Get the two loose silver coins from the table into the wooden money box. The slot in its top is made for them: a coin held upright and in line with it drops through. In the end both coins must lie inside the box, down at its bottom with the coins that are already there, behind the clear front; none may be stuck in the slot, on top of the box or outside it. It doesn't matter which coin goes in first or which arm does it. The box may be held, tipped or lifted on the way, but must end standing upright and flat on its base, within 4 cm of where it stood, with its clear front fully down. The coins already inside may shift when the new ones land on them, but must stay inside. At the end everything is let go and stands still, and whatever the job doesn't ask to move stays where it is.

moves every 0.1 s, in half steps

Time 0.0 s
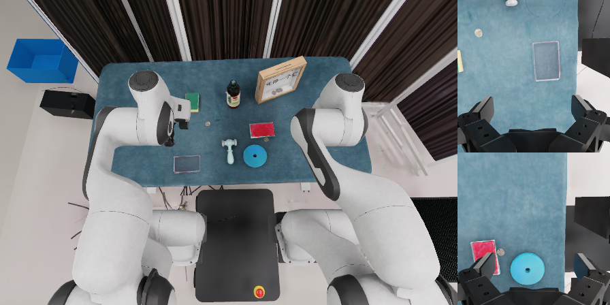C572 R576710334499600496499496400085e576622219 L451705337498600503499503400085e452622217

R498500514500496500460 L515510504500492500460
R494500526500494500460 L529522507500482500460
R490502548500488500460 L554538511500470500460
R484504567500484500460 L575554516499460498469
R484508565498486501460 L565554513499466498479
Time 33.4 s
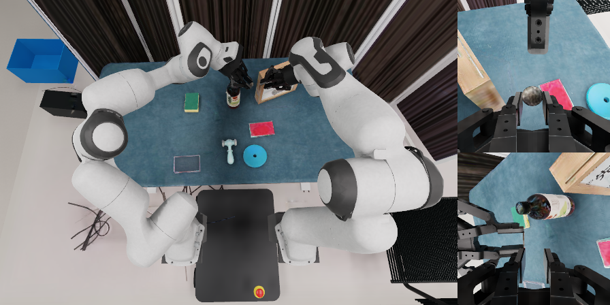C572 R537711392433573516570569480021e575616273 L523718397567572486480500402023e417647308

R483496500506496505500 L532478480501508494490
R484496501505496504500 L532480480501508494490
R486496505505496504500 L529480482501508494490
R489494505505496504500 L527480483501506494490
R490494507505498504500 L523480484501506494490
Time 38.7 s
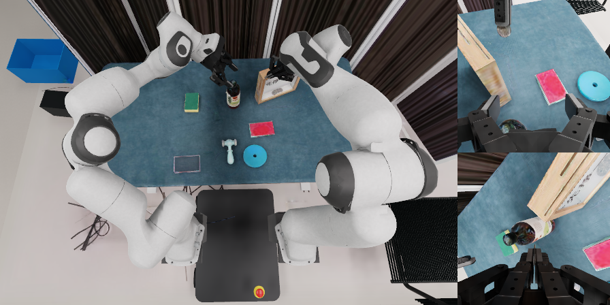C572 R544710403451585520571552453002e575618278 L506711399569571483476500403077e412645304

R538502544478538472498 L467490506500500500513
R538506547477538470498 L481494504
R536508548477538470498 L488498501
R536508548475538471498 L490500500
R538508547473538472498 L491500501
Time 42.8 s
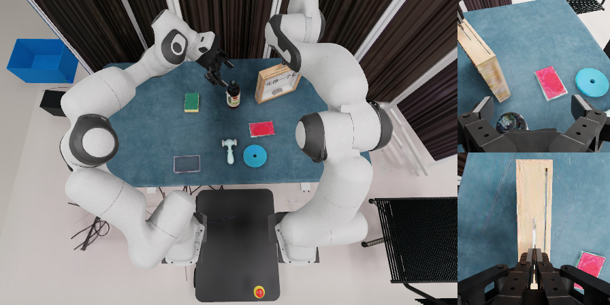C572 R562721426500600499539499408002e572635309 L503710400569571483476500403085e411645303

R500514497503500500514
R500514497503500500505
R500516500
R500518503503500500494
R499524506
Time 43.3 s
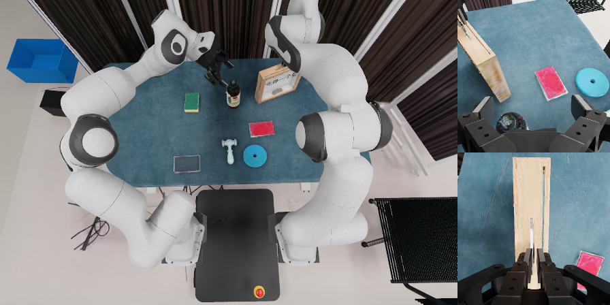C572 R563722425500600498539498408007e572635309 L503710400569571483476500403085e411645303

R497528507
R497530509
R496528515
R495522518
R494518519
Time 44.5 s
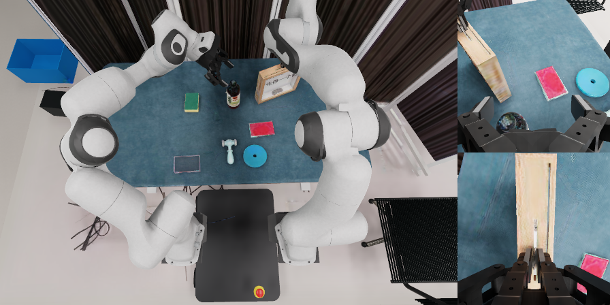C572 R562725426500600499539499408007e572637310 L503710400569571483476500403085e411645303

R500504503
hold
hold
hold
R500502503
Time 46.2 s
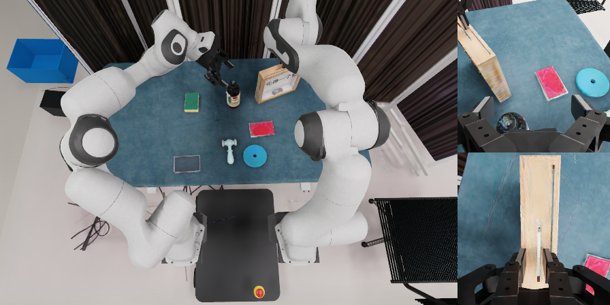C572 R562725428500600500539500408024e572637310 L503710400569571483476500403085e411645303

R500412497500500500540
R500398490497500500540
R500396486496500501540
R501414484496500501537
R501436484496500501528
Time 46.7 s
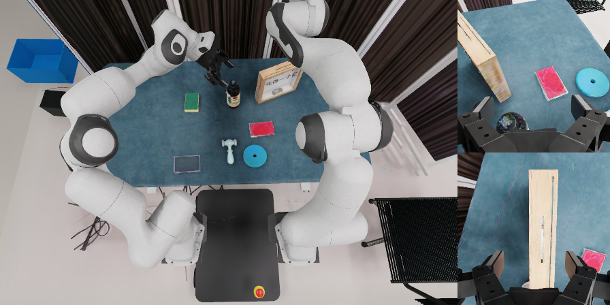C572 R562709429500600502539502408071e572635308 L503710400569571483476500403085e411645303

R500464486494500499518
R500482486493500500509
R500490486493500500500
R501492487
R499492488
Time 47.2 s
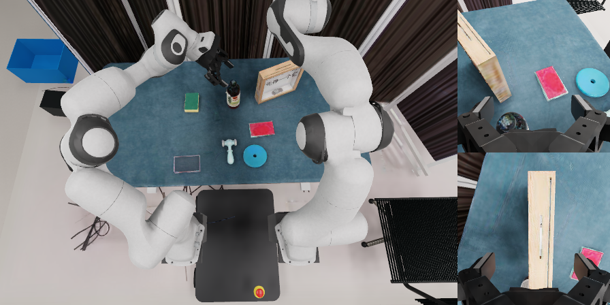C572 R562707428500600501539501408085e572635308 L503710400569571483476500403085e411645303

R500492490
R500492493
R499494496
hold
hold
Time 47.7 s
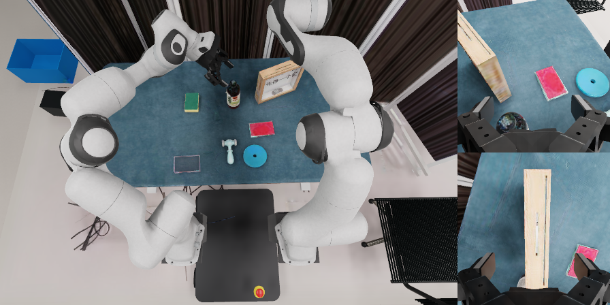C572 R562705427500600499539499408085e572635308 L503710400569571483476500403085e411645303

hold
hold
hold
hold
hold
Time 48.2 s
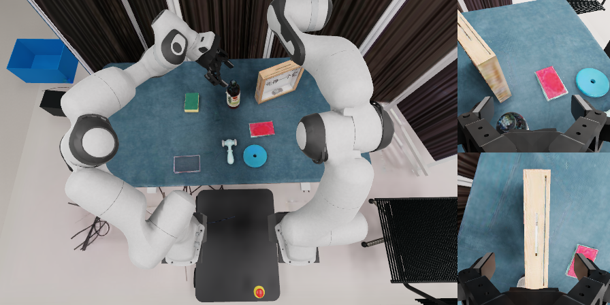C572 R562706427500600499539499408085e572635308 L503710400569571483476500403085e411645303

hold
hold
hold
hold
hold
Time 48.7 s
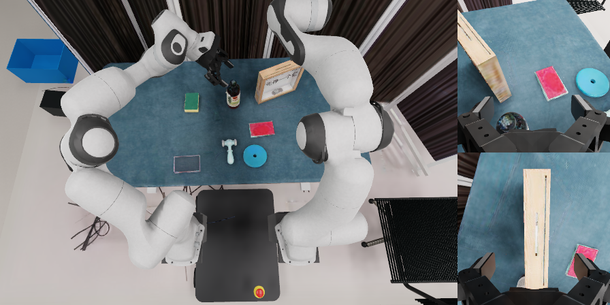C572 R562706427500600499539499408085e572635308 L503710400569571483476500403085e411645303

hold
hold
hold
hold
hold
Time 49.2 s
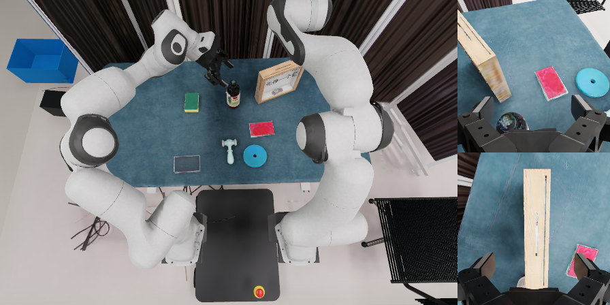C572 R562706427500600499539499408085e572635308 L503710400569571483476500403085e411645303

done
